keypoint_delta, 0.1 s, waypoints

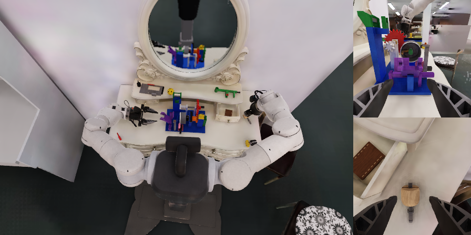R 482 1183 653, -13 97 22, 88 1 47, 55. L -128 1157 615, 98 17 -7, -7 -1 -100, 56. Camera 1242, 1 88 47, 100 -1 0

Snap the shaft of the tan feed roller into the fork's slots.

R496506501496500498504500503 L501500499500500506499500497
